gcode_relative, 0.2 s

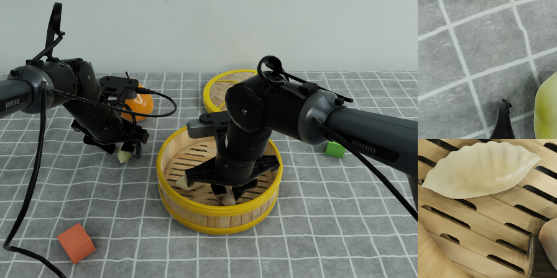R 386 7 36, 13 8 -99, 25 -97 -4, 23. L 512 205 19, 29 -15 -94, -30 -95 6, 54. Camera 16 41 503, 73 -1 -68, 0 -100 0

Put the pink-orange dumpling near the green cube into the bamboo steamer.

T1 G91 G1 X0.0 Y0.0 Z1.3 A0.0 B0.3 C0.0 S56.3
T2 G91 G1 X0.0 Y0.0 Z0.0 A0.0 B0.0 C0.0 S12.6
